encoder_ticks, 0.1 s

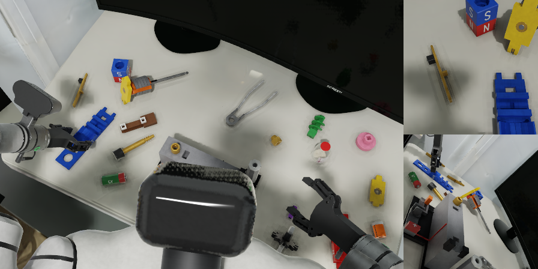R joints -49 110 -82 -115 -77 -72 42, 216 -180 191, 66 63 -41, 68 -28 68, 62. L joints 1 -95 87 87 122 65 -143, 346 336 40, 44 -24 -87, -47 -88 1, 56. Camera -44 -20 981, 42 5 -91, 13 -99 0
1492,3298,1111,740,1173,1226,2523,62,2060,970,3039,3038,3438,2785,423,56

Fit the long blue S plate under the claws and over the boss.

1492,3298,1111,740,1173,1226,2523,62,2048,961,3045,3014,3444,2771,430,57
